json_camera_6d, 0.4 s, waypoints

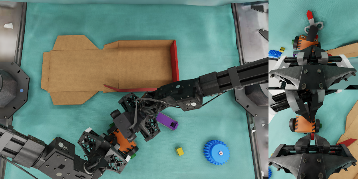R -20 121 625, -46 49 74, -58 -80 16, 11. L -70 165 604, 21 -10 97, -83 -55 12, 0. Camera 680, 2 -21 -98
{"right": {"position": [-0.020, 0.121, 0.625], "rotation": [-0.670, 0.362, -0.648, -0.585, -0.795, 0.160], "gripper": 0.011}, "left": {"position": [-0.070, 0.165, 0.604], "rotation": [-0.523, 0.829, 0.197, -0.826, -0.550, 0.123], "gripper": 0.000}}

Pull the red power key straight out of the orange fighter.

{"right": {"position": [-0.007, 0.108, 0.623], "rotation": [-0.674, 0.358, -0.646, -0.578, -0.800, 0.159], "gripper": 0.000}, "left": {"position": [-0.075, 0.168, 0.614], "rotation": [-0.527, 0.830, 0.182, -0.830, -0.549, 0.098], "gripper": 0.000}}
